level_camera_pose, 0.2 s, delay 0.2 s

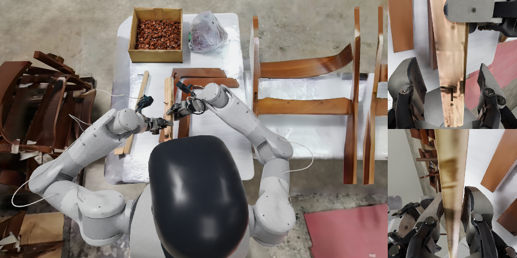R -95 977 466, -81 59 -4, 59 81 3, 22. L -109 959 401, 54 79 28, 82 -58 4, 72. Camera 1140, 1 93 37, 100 -2 0
R476744367419559496559581503022 L473740350554579528582442504072

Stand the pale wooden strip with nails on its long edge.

R481747367425566494566575505000 L465729347554579529582443504070
